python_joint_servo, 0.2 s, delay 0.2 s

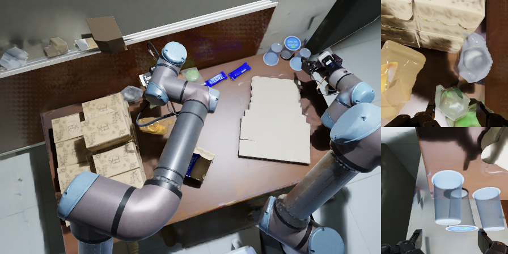R joints 41 -56 114 -196 -49 -30, 667 -600 123, 87 0 -50, -1 100 0, 79. L joints 54 -50 69 -104 -72 47, 712 62 101, 10 29 -95, 98 11 14, 62. Camera 215 66 1146, 28 -9 -95, -30 -96 0
right.servo_j([0.721, -0.974, 1.995, -3.428, -0.863, -0.520])
right.gripper.move(0.079)
left.servo_j([0.949, -0.869, 1.204, -1.813, -1.260, 0.820])
left.gripper.move(0.062)

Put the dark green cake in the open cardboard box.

right.gripper.move(0.080)
left.servo_j([0.956, -0.848, 1.232, -1.861, -1.260, 0.819])
